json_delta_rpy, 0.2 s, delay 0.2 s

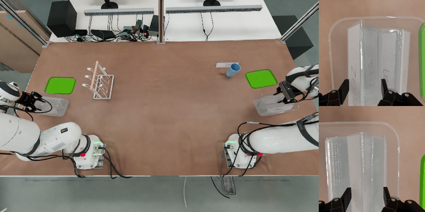R 317 -847 92, 0 0 -100, 99 15 0, 60. L 272 894 95, 0 0 -100, 99 -13 0, 60. Camera -53 22 936, 35 1 -94, -1 -100 -1

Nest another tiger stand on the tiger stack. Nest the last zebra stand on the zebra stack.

{"right": {"grip": 0.83}, "left": {"position": {"x": -1.1, "y": -0.9, "z": -1.0}, "grip": 0.82}}
